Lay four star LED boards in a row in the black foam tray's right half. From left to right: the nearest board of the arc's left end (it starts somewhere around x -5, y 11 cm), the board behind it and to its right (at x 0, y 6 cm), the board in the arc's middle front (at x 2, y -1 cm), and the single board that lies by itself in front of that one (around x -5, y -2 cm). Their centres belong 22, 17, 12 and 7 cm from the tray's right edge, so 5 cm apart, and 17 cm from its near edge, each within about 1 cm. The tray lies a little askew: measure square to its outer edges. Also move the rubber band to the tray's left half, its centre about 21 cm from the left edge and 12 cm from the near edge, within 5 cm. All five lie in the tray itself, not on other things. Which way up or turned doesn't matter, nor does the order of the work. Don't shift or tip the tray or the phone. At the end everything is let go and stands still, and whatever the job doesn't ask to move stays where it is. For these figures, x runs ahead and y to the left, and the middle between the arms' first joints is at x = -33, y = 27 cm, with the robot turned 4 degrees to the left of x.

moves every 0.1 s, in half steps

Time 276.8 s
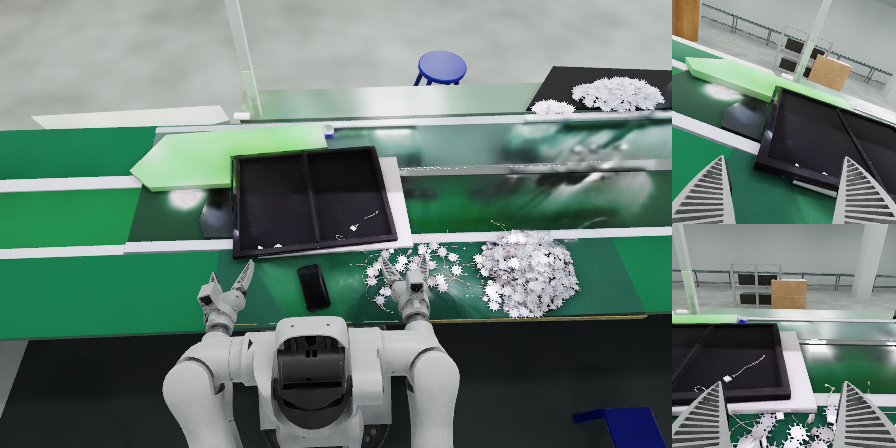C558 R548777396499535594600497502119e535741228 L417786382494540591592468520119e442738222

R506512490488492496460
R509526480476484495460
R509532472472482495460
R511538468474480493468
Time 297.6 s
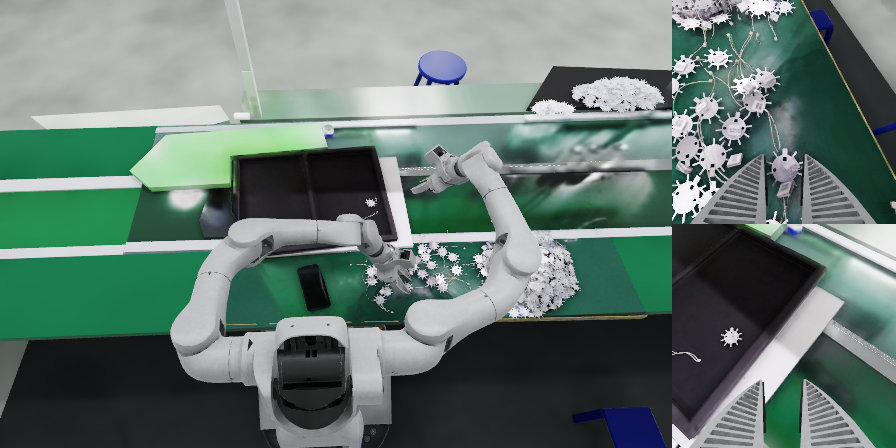C558 R565787464468587537573498568038e598719351 L557819382549587489479500402032e441712373

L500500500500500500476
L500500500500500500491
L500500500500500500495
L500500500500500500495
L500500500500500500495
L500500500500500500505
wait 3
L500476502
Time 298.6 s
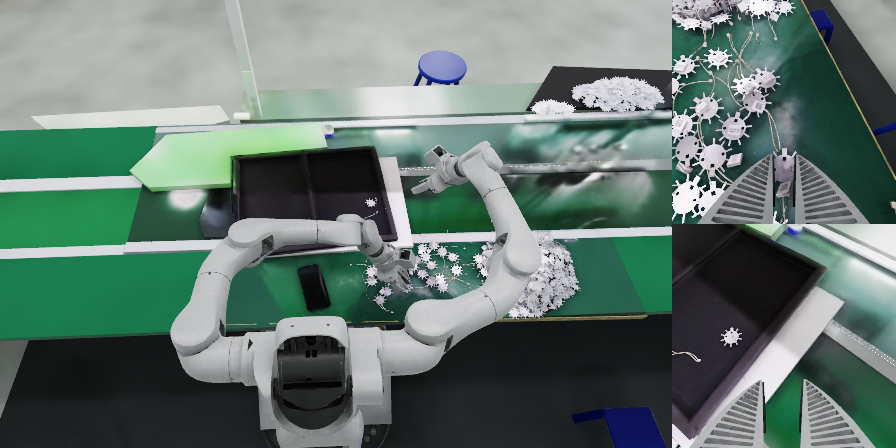C558 R565787464468587537573498568038e598719351 L557819382549587489479500402021e441711373

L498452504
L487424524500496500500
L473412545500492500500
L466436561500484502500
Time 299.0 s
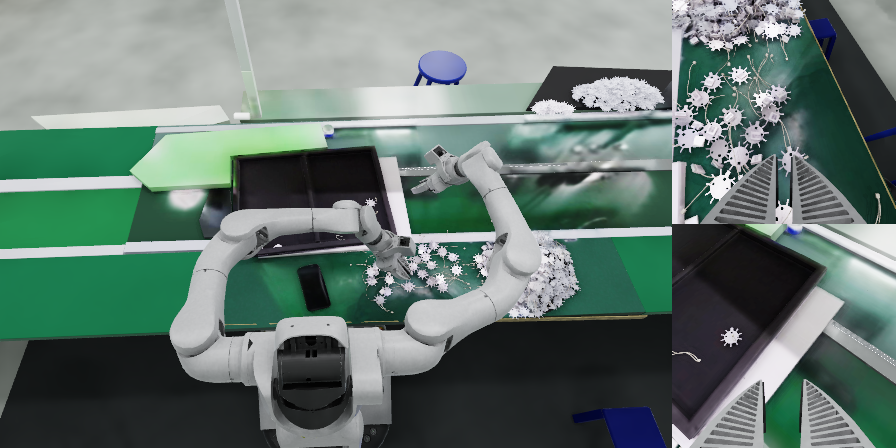C558 R565787464468587537573498568038e598719351 L555805387550586491483500401014e437705374

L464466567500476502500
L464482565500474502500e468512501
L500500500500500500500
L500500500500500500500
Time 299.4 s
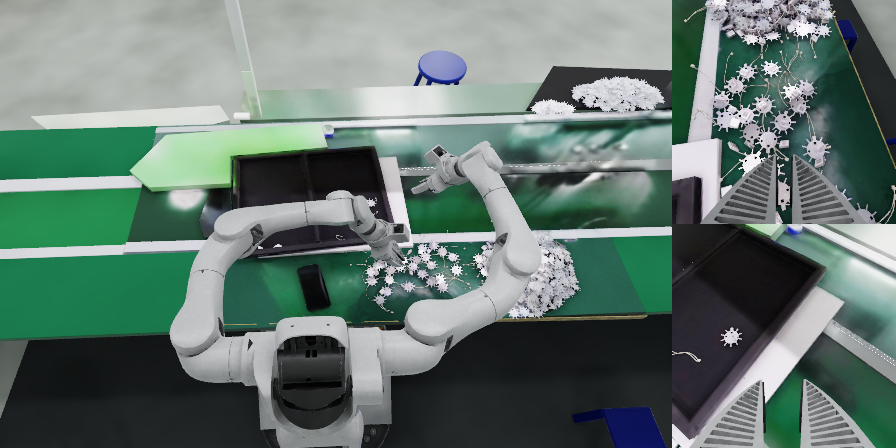C558 R565787464468587537573498568038e598719351 L552802395550587497493500400014e434705374

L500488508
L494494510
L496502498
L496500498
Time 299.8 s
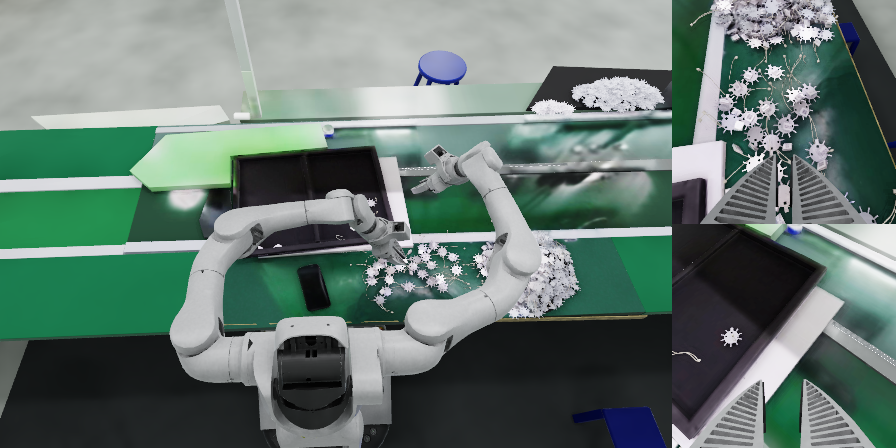C558 R565787464468587537573498568038e598719351 L552800396550586498494501400014e434706374

L505512482498498500526
L515522463498496500526
L520530449498496500513
L522532449
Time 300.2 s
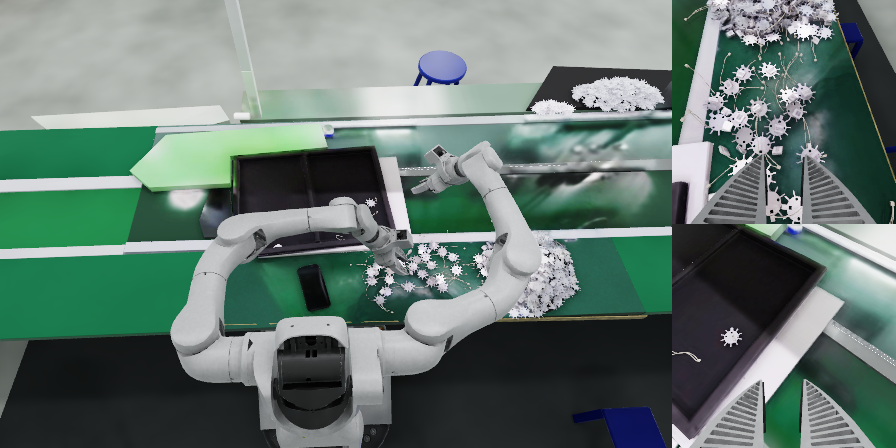C558 R565787464468587537573498568038e598719351 L554805391550586499497501400039e435710374

L515522463498498502500
L511518472
L511522474498498500500e510506498
L509522474e508502500
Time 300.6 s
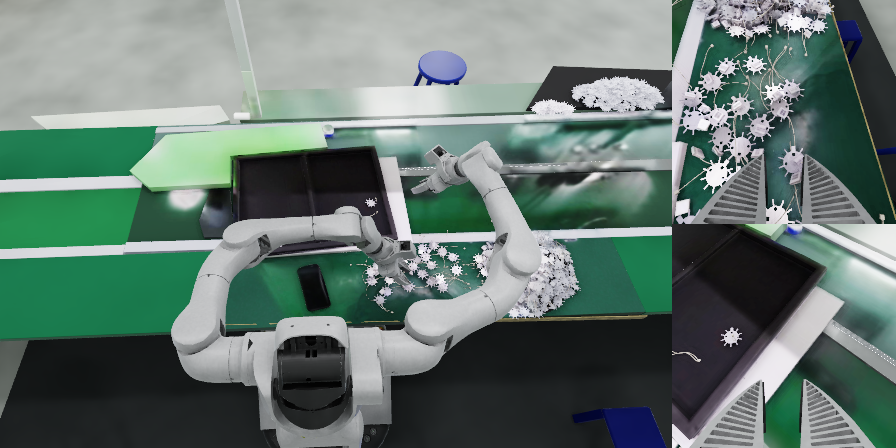C558 R565787464468587537573498568038e598719351 L556810385549587499499499400039e437714373

L510512488500498500500
L508510492
L506514488
L504512490498498500500
